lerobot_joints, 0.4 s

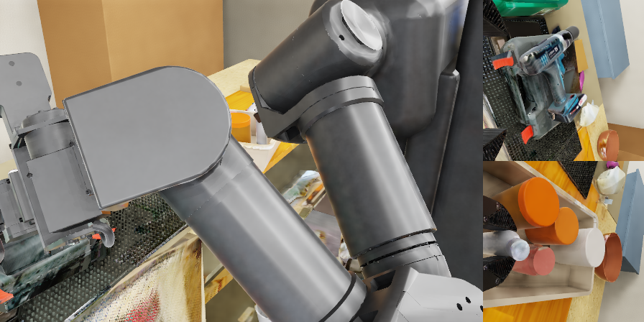R joints 58 -53 -44 -141 -58 32 7, 371 -311 354, 73 37 -57, 45 -89 0, 30. L joints 39 28 82 -149 34 69 -64, 266 451 487, 76 -28 -59, -36 -93 -2, 105. Camera -201 722 804, 47 -76 -45, -85 -52 0
{"right_j1.pos": 57.9, "right_j2.pos": -53.1, "right_j3.pos": -43.7, "right_j4.pos": -141.1, "right_j5.pos": -58.2, "right_j6.pos": 32.5, "right_j7.pos": 6.6, "right_grip.pos": 28, "left_j1.pos": 38.8, "left_j2.pos": 28.4, "left_j3.pos": 82.3, "left_j4.pos": -149.5, "left_j5.pos": 33.8, "left_j6.pos": 69.1, "left_j7.pos": -64.3, "left_grip.pos": 100}

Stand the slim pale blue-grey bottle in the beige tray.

{"right_j1.pos": 57.8, "right_j2.pos": -53.2, "right_j3.pos": -43.0, "right_j4.pos": -140.8, "right_j5.pos": -57.8, "right_j6.pos": 32.1, "right_j7.pos": 6.5, "right_grip.pos": 0, "left_j1.pos": 38.8, "left_j2.pos": 28.4, "left_j3.pos": 82.3, "left_j4.pos": -149.5, "left_j5.pos": 33.8, "left_j6.pos": 69.1, "left_j7.pos": -64.3, "left_grip.pos": 100}
